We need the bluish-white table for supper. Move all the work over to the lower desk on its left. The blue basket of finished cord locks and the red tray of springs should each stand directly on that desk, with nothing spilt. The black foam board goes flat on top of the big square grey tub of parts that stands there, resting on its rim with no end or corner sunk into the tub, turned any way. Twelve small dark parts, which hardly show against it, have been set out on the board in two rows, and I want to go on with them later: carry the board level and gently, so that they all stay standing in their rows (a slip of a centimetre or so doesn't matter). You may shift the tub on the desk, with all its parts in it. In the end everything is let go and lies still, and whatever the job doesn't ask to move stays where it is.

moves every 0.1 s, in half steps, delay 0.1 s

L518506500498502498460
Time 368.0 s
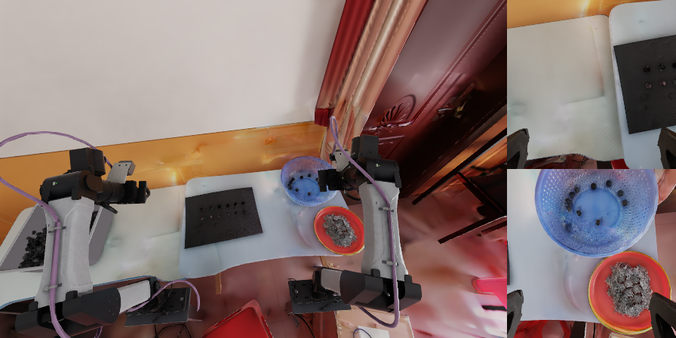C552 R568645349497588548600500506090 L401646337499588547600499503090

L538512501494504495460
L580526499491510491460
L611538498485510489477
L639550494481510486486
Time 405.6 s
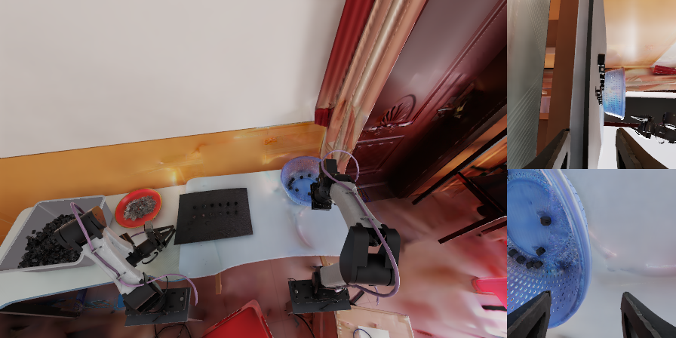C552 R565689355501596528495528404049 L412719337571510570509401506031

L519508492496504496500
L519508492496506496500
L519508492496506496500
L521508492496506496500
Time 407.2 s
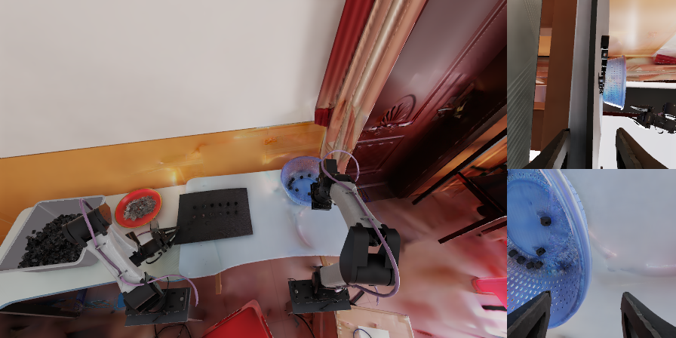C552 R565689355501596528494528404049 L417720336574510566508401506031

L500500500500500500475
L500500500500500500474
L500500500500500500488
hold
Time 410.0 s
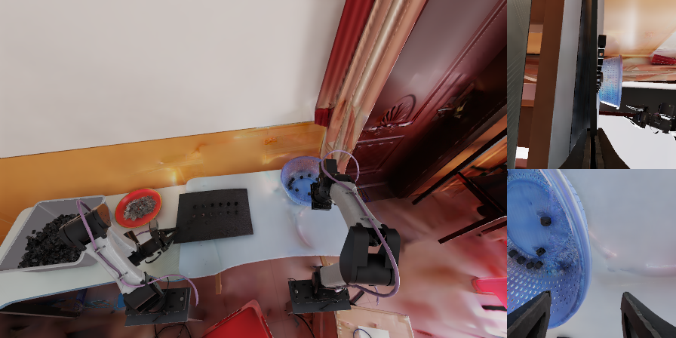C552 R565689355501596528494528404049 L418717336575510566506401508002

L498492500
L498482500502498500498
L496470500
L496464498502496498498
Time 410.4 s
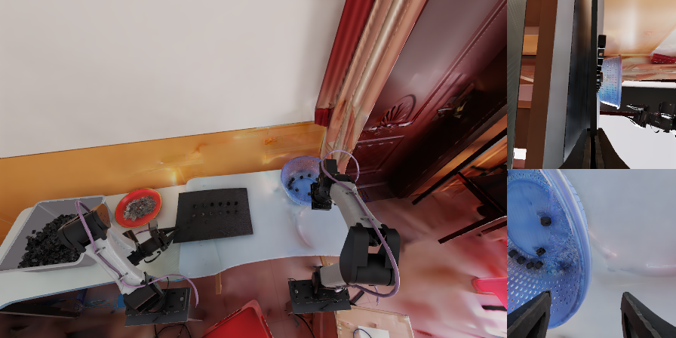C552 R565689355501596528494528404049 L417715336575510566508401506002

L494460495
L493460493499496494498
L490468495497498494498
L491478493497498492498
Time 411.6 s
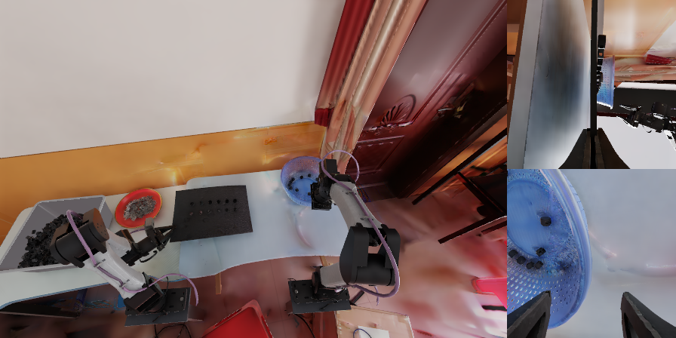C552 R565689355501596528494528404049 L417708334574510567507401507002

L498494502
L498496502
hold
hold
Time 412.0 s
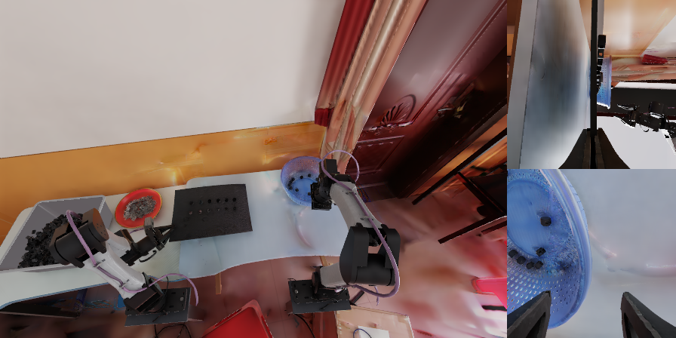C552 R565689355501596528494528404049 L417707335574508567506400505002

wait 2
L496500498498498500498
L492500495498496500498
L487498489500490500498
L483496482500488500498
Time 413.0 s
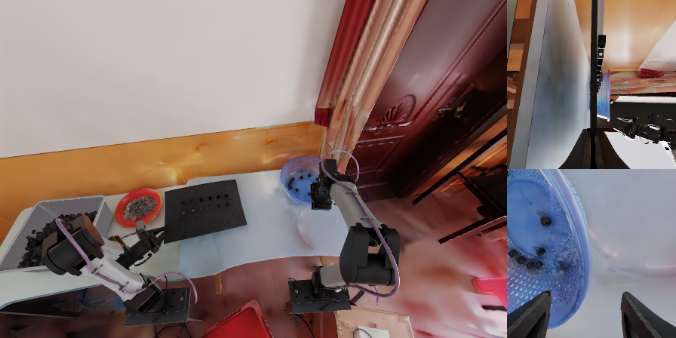C552 R565689355501596528494528404049 L410705332565508575507400505002

L483490462498478496498
L481486462498478496498
L483484462498476496498
L483482462499476494498
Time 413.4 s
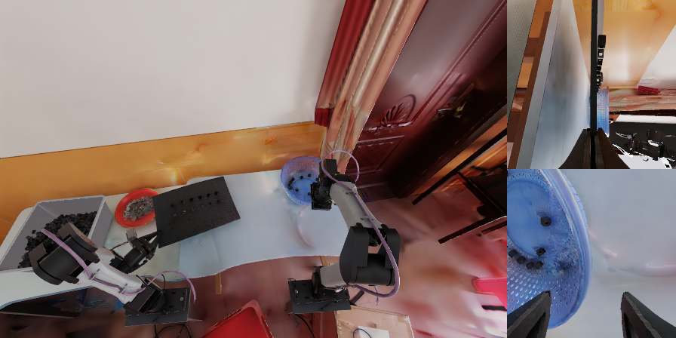C552 R565689355501596528494528404049 L404703327553508584507400506002

L483478462498476496498
L483476462499474494498
L483476460497474492498
L488476459497474490498
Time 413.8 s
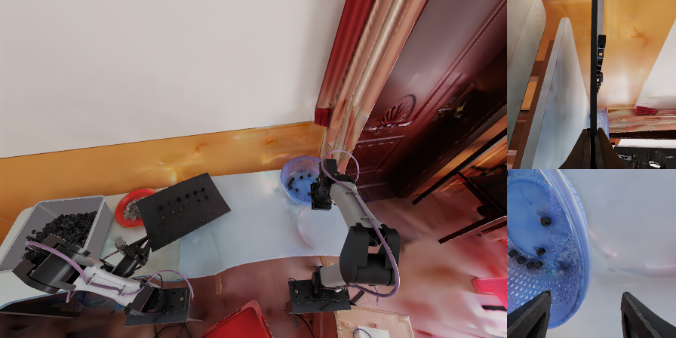C552 R565689355501596528494528404049 L396700321535507593508400505002

L482472454495474490498
L480468450493474489498
L477466446493474487498
L475464446493478485498
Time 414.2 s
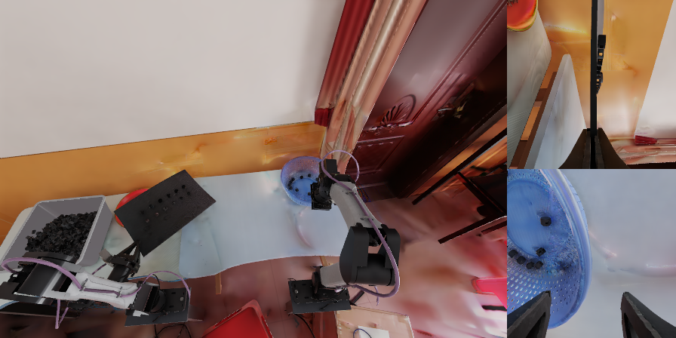C552 R565689355501596528494528404049 L388696314515507599508400505002

L495472463493492485498
L491474467495494484498
L485474465497492484498
L465474461498484482498
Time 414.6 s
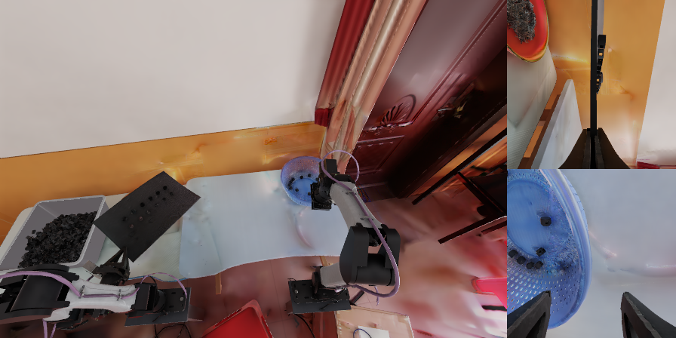C552 R565689355501596528494528404049 L379692306497508600508401508002

L455474462500480482498
L454476472502484482498
L446480475504482478498
L441484481506484476498
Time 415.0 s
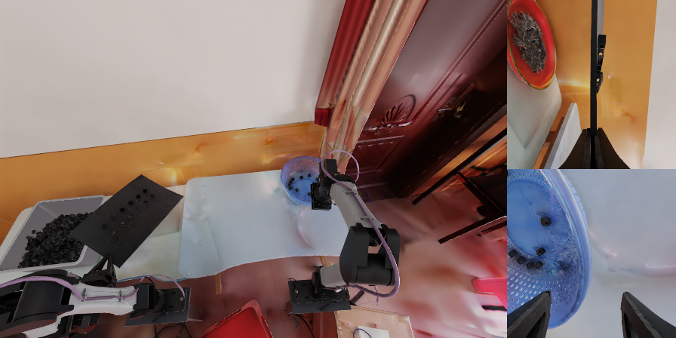C552 R565689355501596528494528404049 L370689301485509598509401510002

L439486483506486478498
L437492482504490482498
L435494484503492484498
L435496484503494484498
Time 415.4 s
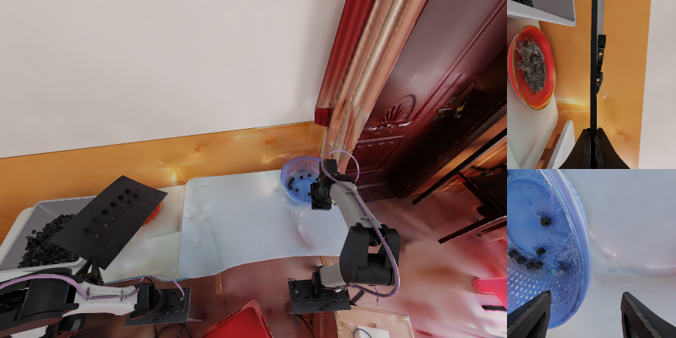C552 R565689355501596528494528404049 L357687297477508597505401509002

L437496486501496486498
L435496486501496486498
L437496486501496488498
L433496486501496490498
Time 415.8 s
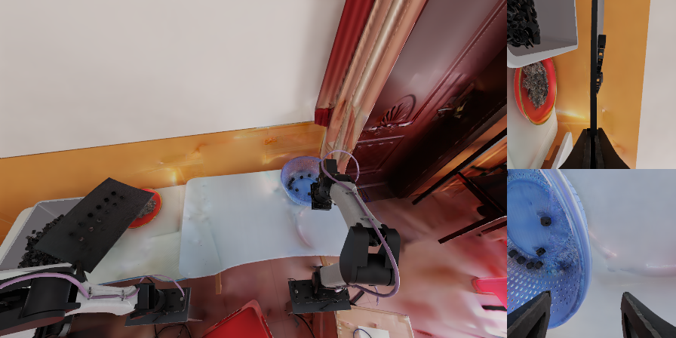C552 R565689355501596528494528404049 L348686294474508596502400509002

L431494488501496492498
L427496488503498492498
L425496489503498492498
L422498493503500494498
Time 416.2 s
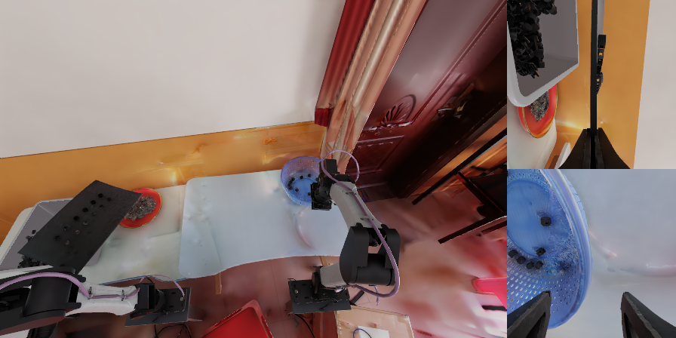C552 R565689355501596528494528404049 L338684291471509595501400509002

L424504495503500492498
L426508498505500492498
L424510497505500494498
L426512498
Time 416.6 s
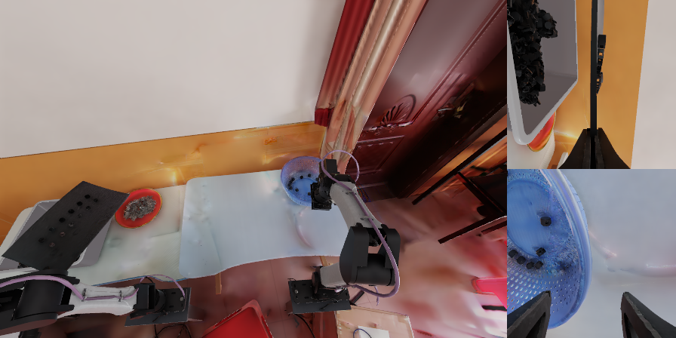C552 R565689355501596528494528404049 L327684289470508595498400508002

L424512497504500500498
L424514499
L426516500
L444510503
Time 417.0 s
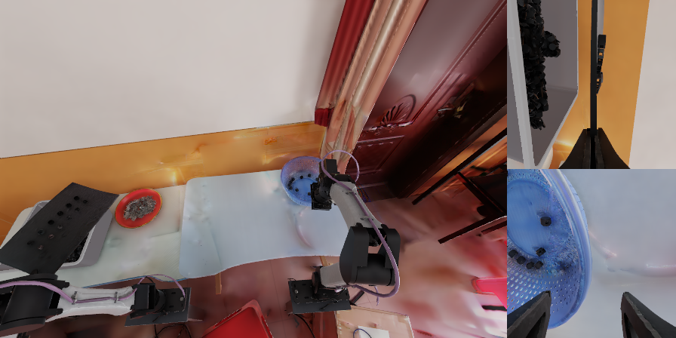C552 R565689355501596528494528404049 L317686288470507595497400506002

L450508502500498504498
L455512504
L455518504
L463516505
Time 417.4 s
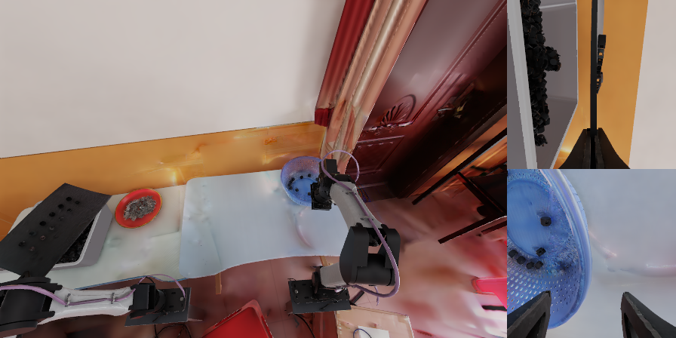C552 R565689355501596528494528404049 L310687287469505595497400505002

L465512505
L469512505500498504498
L469516507
L471520508
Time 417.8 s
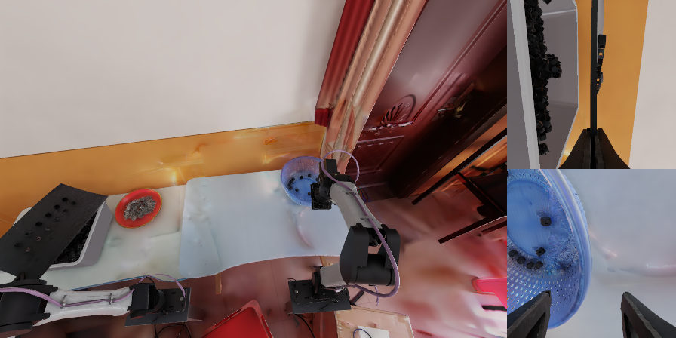C552 R565689355501596528494528404049 L307688286469504595497400504002

L477514508
L475510508
L473510508498496504498
L477514508
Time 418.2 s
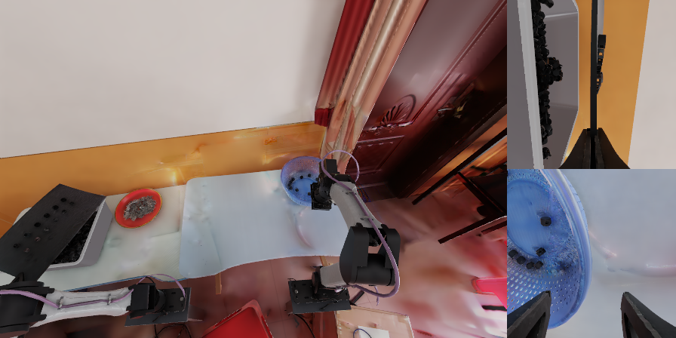C552 R565689355501596528494528404049 L305689286469504595497400503002

L481516508
L483512509
L485512507496496504498
L485512509
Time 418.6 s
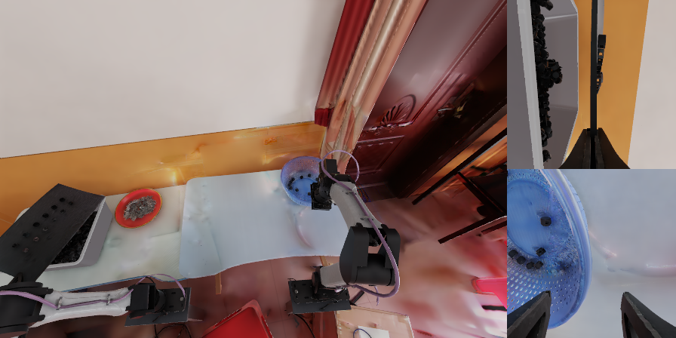C552 R565689355501596528494528404049 L304689286469503595497400502002

L485514507
L485512507
L488512501496496502498
L490506499498496502498
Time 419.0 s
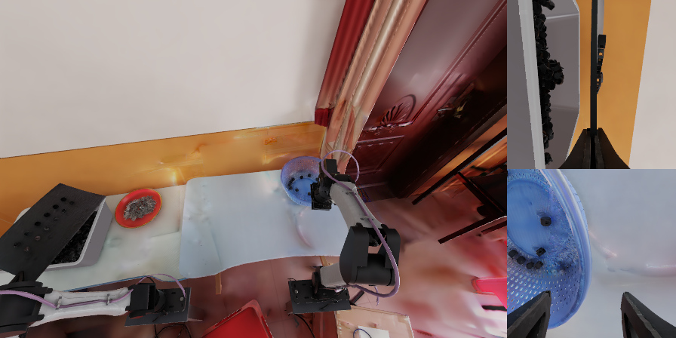C552 R565689355501596528494528404049 L303691288469504595497400503002

L494502497
hold
hold
hold
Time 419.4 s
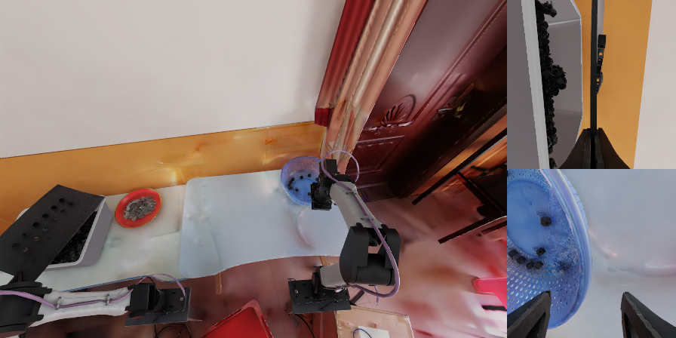C552 R565689355501596528494528404049 L302691287468504595499400504002

hold
hold
hold
hold
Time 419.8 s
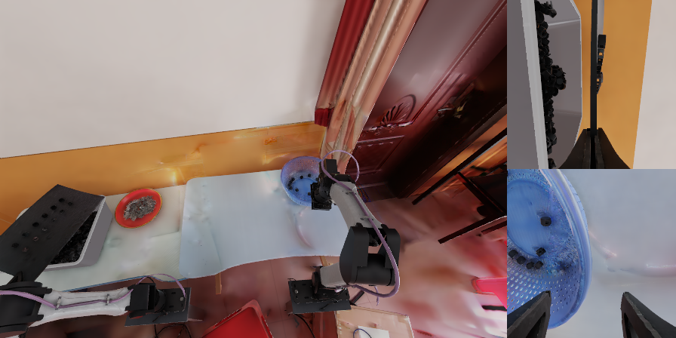C552 R565689355501596528494528404049 L302691287468504595499400504002

hold
L504502500
hold
hold
hold
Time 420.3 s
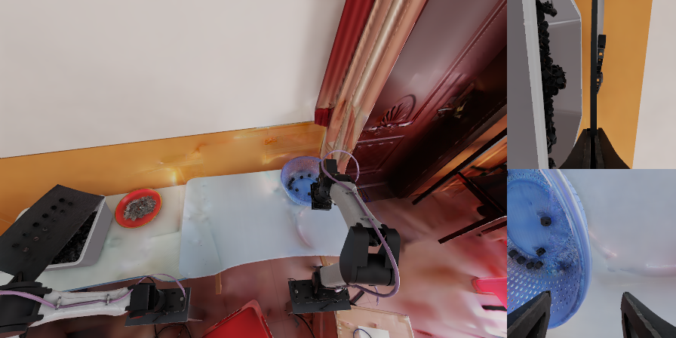C552 R565689355501596528494528404049 L302691287468504595498400504002

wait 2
L500508500
L500516502
L498528502502500500498
L498534502504500502498
L498524502
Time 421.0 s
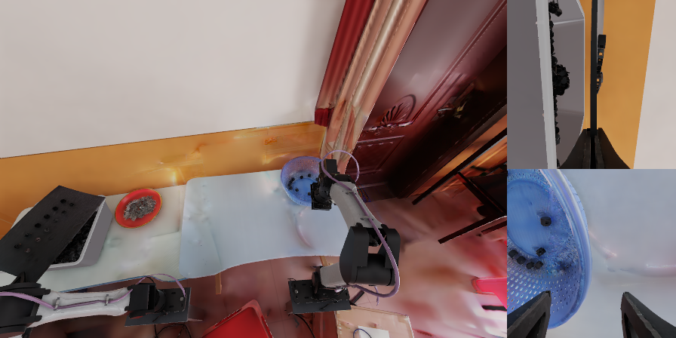C552 R565689355501596528494528404049 L302694287468504595497400503002

L498514502
L496502502501502508498
L496502502501502508498
L498510504
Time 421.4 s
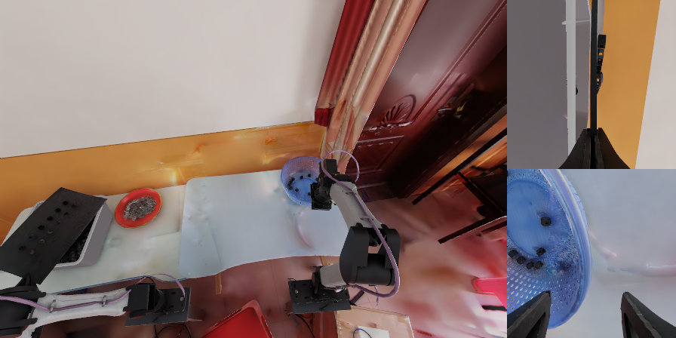C552 R565689355501596528494528404049 L302699287467502595496400501002

L496508504
L496504502499502506498
L494504501497502506498
L494502501497502506498
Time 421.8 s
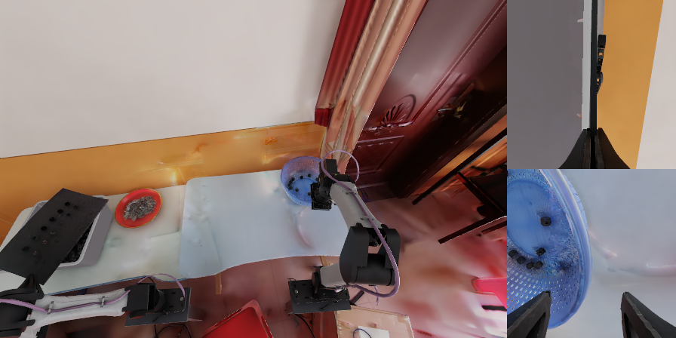C552 R565689355501596528494528404049 L302701288468502595496400501002

L494500501
L494498501
L494498501
L494498501
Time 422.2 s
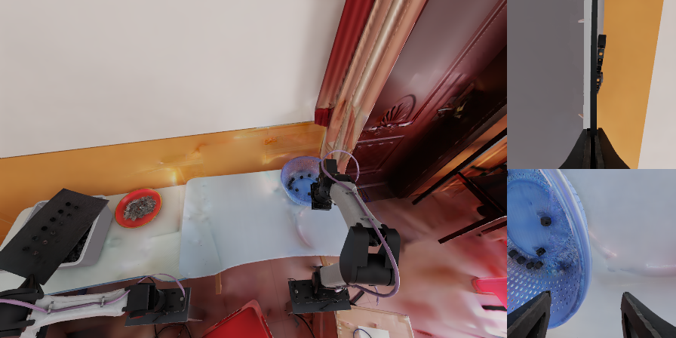C552 R565689355501596528494528404049 L302702288468502595497400501002

L494498501
L496498502
hold
hold
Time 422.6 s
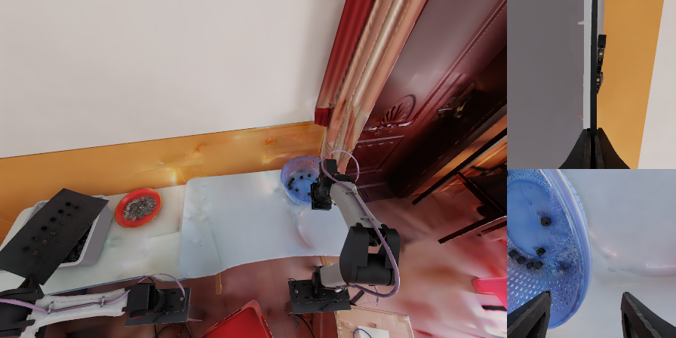C552 R565689355501596528494528404049 L302701288468502595497400501002

hold
hold
R499514506 L498498502500500502530
R499526510 L498498502500500502530
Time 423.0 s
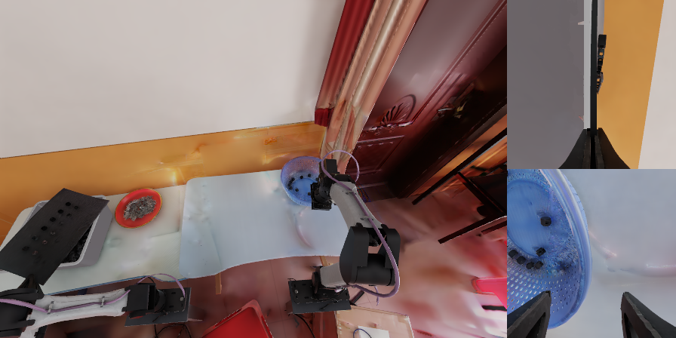C552 R565689355501596528494528404049 L302702288469502595498400501006

R501550516 L497498490500496502521
R502574518 L494500475500492500500
R502576520 L492500457500488500500
R502564522 L491502445500486498500
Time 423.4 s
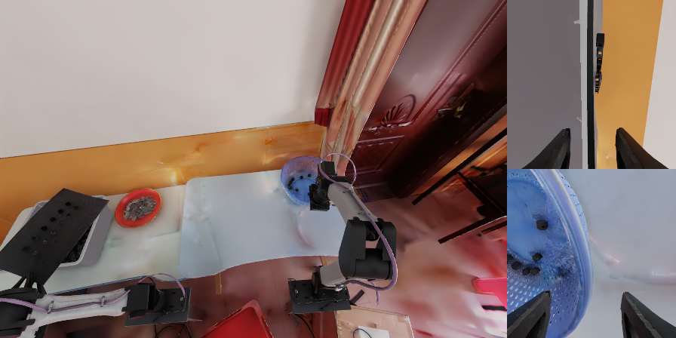C552 R565696357501596527494527404049 L302701288469502595499400502031

R500542522 L492502433500482498500
R501530516 L492502435500482498500
R501526510 L495500447502486496500
R502524504 L496500457502488496500
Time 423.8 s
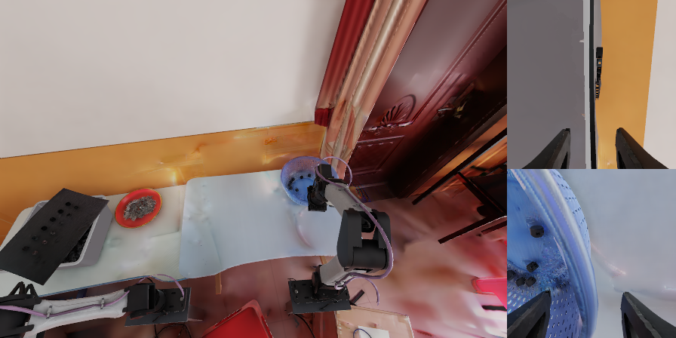C552 R565702360502596529494529404049 L301701280462502593500400502031

R500524500 L497502464502490496500
R498520496 L497504466502490496500
R499518494 L499504468502490496500
R501518494 L499506468503490494500
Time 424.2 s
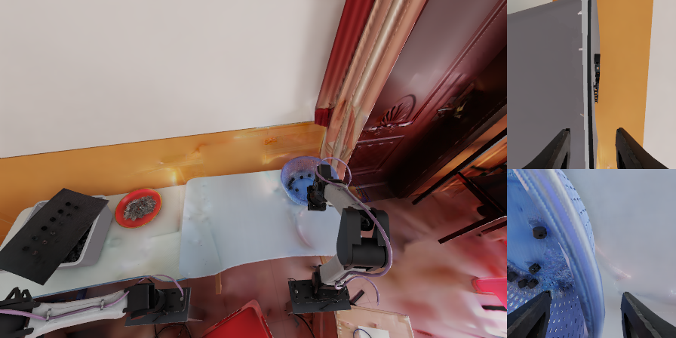C552 R565703361502595530494530405050 L300701276459502591501400502031

R501516492 L499506468503490494500
R501516492 L499506470503492494500
R499514492 L500506476503492494500
R498508496 L500506482503494494500
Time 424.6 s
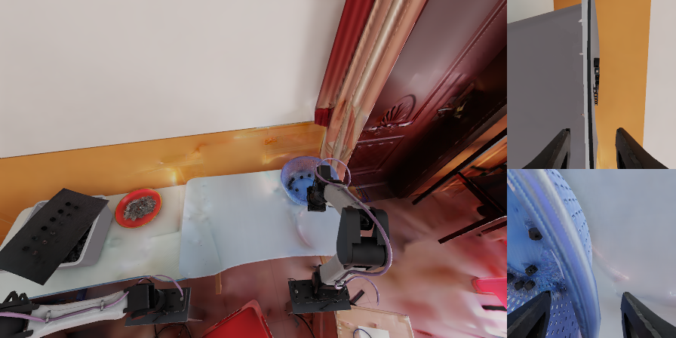C552 R565704360502596529494529404050 L300701273457502590501400502031

L499506484503496494500
L499506486503496494500
L499506486503496494500
L499506486503496494500
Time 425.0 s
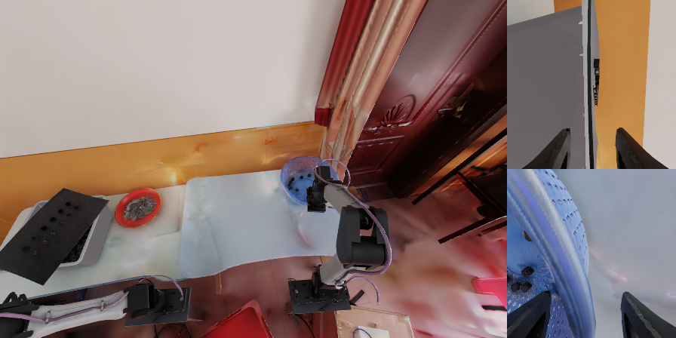C552 R565705360501596528494528404050 L300701273456502590501400502031

L501506492503496494500
L500506496503498494500
L500504500
hold
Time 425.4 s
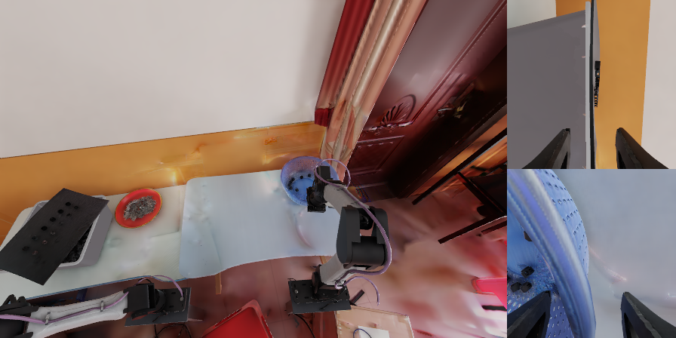C552 R565705360501596528494528404050 L300701271455502589499400501031

hold
hold
R500500500498500500460
R502500500498500500460
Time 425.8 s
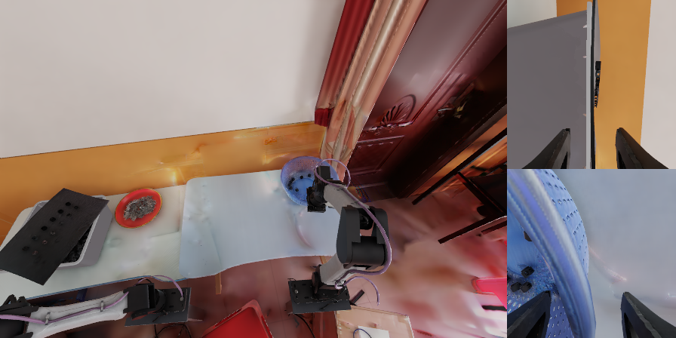C552 R565705360501596528494528404040 L300701271455502589498400501031

R502500500500500500470
R502496502500500500490
R500496502500500500491
R500496502500500500491
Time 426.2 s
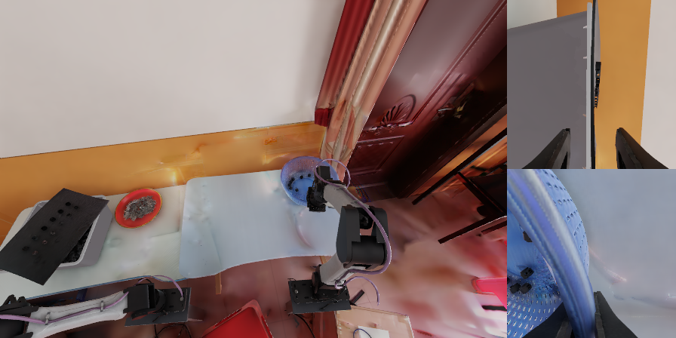C552 R565705360501596528494528404010 L300701271455502589498400501031

hold
R500488500
R498478498
R497460494
R495444490
R495438488
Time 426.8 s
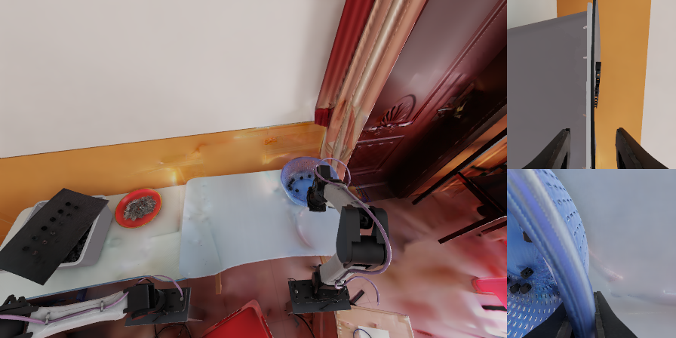C552 R565704359501597525494525403010 L300701271455502589498400501031

R493436489508500499491
R494448501510498499491
R495460510512498499491
R497470514512498499491
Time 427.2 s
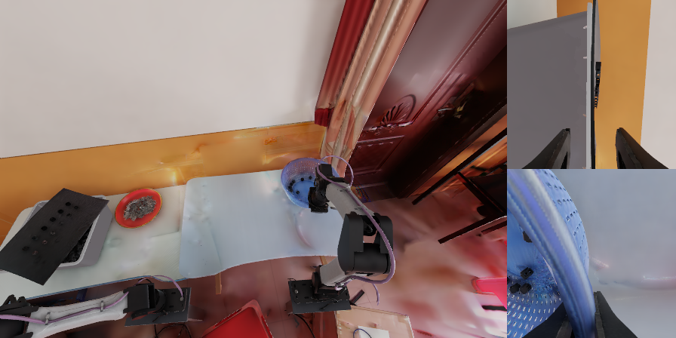C552 R565699354501598522494522403010 L300701271455502589498400501031

R496472518512500499491
R498472518514500499491
R498472520514500499491
R498474520514500499491
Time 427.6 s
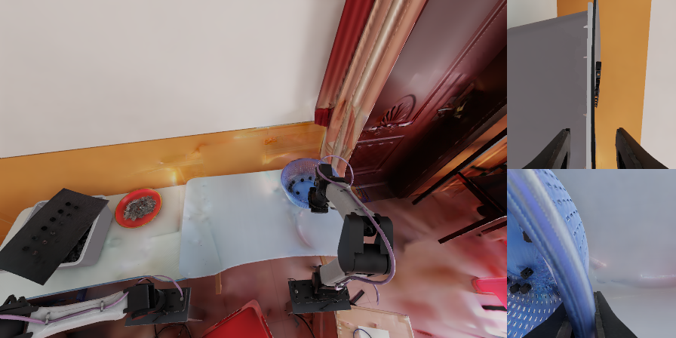C552 R565698354501597523494523403010 L300701271455502589498400501031

R498480518510500501491
R499490514506500501491
R499496508
hold
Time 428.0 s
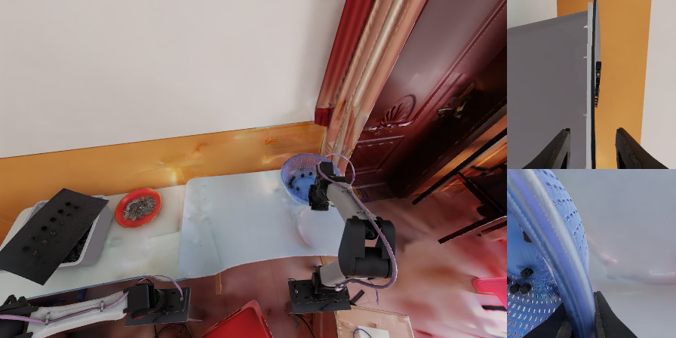C552 R564695356502596527494527404010 L300701271455502589498400501031

hold
hold
R488500497500496500491
R479498492500492500491
R457496484500484500491
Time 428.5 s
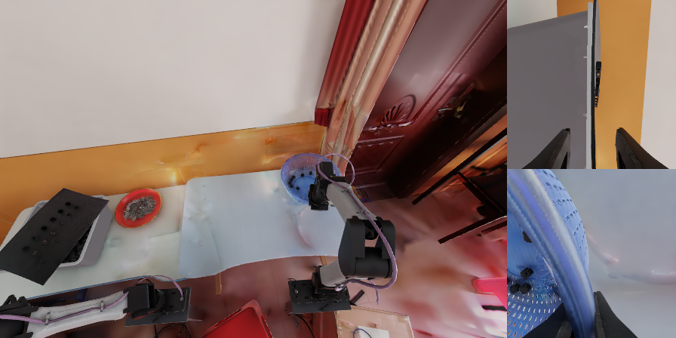C552 R564695356501596527495527404010 L300701271455502589498400501031

R442492475500478500491
R419492463498470500491
R406498450494464499491
R399504439490460499491
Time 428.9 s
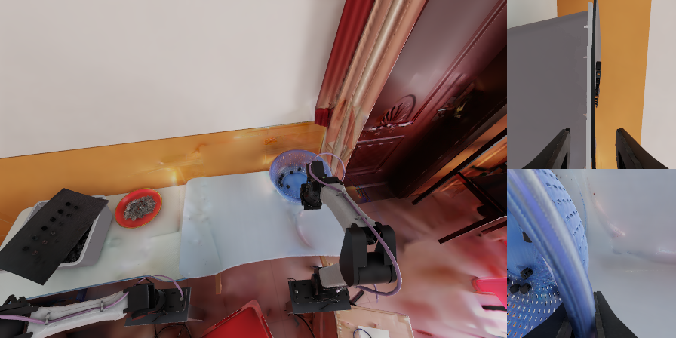C552 R550691355496595532511532406010 L300701271455502589498400501031

R397506435488460497491
R399506437490458497491
R399504439490458497491
R401500443492460497491
